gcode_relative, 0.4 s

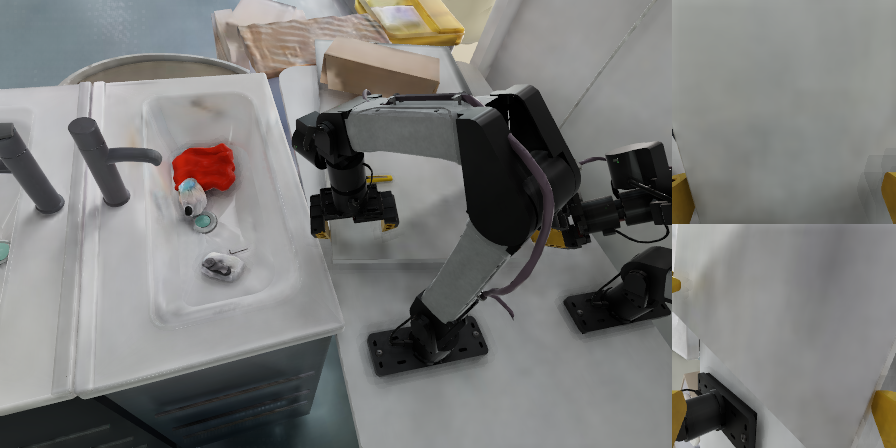R 146 -40 98, 27 72 -64, 7 -67 -73, 94. L 217 275 67, -4 -23 -97, -15 -96 23, 94. Camera -171 467 663, 55 -22 -81, -22 -97 11

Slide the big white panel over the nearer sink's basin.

T1 G91 G1 X0.7 Y15.7 Z0.7 A0.7 B0.3 C-1.2 S94.0
T2 G91 G1 X5.1 Y14.4 Z-1.3 A0.0 B-0.1 C-1.3 S94.0
